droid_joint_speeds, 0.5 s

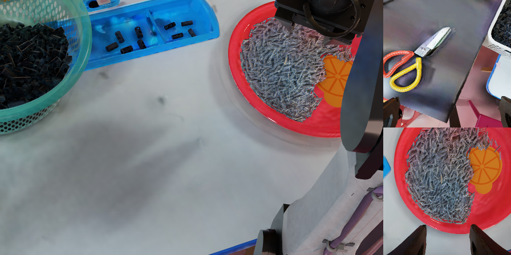R joints -52 87 65 -54 4 14, 182 -487 136, 9 -24 -97, -92 -38 0, 38. L joints 13 73 91 -80 6 10, 270 271 312, 47 0 -88, 1 -100 1, 90. Camera -16 97 765, 27 -49 -83, -74 -66 15

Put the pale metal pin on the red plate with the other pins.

done
